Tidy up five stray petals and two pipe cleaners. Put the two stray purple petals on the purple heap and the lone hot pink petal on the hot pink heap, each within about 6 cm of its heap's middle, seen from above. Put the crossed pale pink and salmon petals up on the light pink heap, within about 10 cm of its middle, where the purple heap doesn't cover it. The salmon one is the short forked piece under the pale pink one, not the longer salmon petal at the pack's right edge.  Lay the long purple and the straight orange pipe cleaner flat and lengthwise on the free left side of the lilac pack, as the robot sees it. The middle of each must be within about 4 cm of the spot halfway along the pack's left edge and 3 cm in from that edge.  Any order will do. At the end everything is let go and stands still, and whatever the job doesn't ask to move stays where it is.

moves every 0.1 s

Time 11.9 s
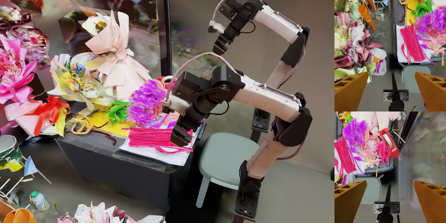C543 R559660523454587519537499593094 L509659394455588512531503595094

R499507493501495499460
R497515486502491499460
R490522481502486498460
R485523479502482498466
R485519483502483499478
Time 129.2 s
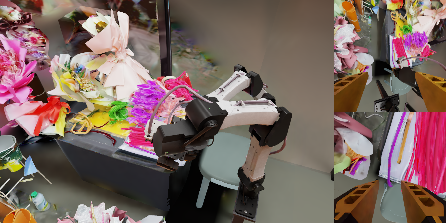C543 R517716417468594512499487599042 L498657379457577548529461587094

R510463524503512513517
R505467530504515516500
R501471532504517518500
R501473533505517518500
R501473533505517518500
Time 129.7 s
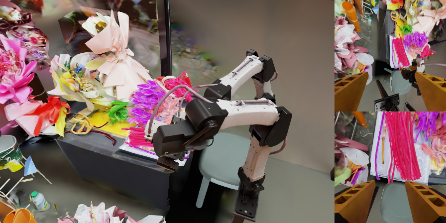C543 R521702427455587519517487598059 L498657379457577548529461587094

R500471533505517518500
R500470532505517518500
R500470532505517518500
R500470532505517519500
R500469533505517519500
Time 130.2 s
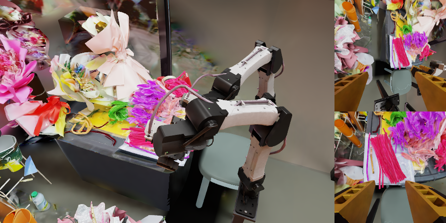C543 R524690439442574533539490591059 L498657379457577548529461587094

R499469532505517519500
R499470532505516519500
R499475527505514516500
R499480522505512513500
R498488515504509509500
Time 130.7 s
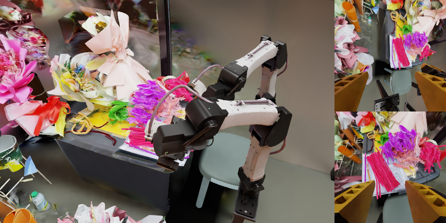C543 R524680447435562544554497584059 L498657379457577548529461587094

R498495510504506505500
R498499507503504503500
R499500506503503502500
R499500506503502501500
R498500505503502501500
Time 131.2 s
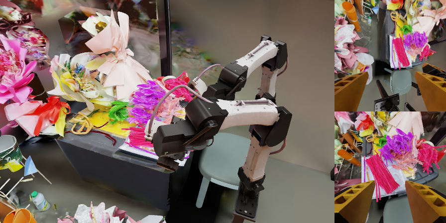C543 R524679449434559546556498583059 L498657379457577548529461587094

R499500504503502501500
R499501503
R499501502
R499502501
R499503500
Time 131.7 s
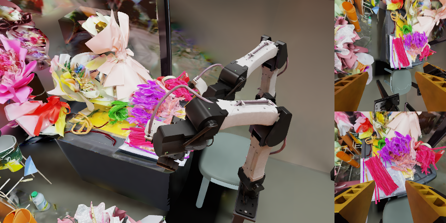C543 R524678450434558548557497582059 L498657379457577548529461587094

R499503499
R499503499
R499503499
R499503499
R499503499
R499503499
R499502499
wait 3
